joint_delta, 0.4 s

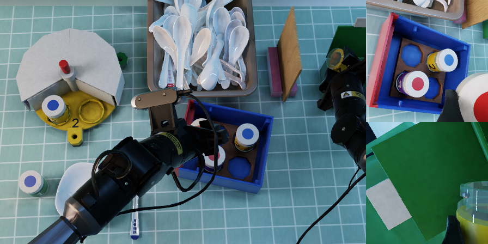R joints 7 106 -56 40 -22 85, 498 -288 125, 87 -13 -47, -36 48 -80, 44. L joints -44 87 -76 0 42 -49, 314 6 238, 46 -44 -77, -3 -87 48, 46. Camera 53 40 1034, 33 0 -94, -1 -100 0

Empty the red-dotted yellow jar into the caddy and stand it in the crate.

R490513454666515739456 L500500500500500500455
